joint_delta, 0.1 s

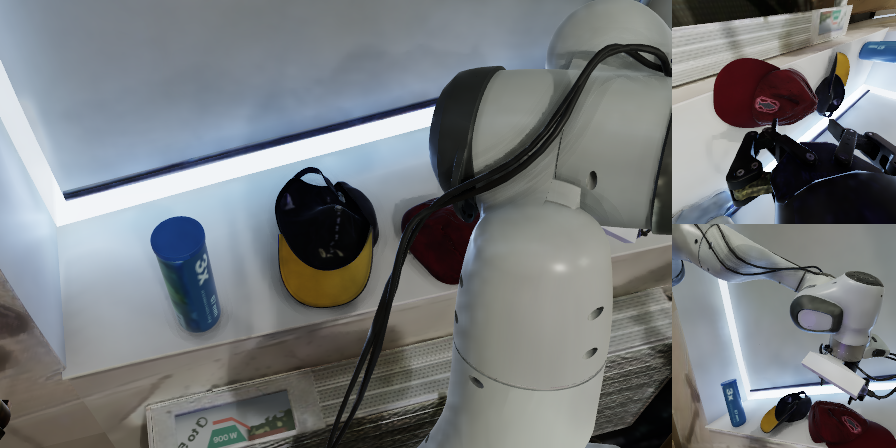R joints -4 22 -37 -120 60 115 -67, 511 -241 146, 34 51 -79, 10 82 57, 86. Camera -148 188 970, 63 -13 -77, -20 -98 1

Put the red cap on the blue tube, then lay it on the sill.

R435502497482548416451501
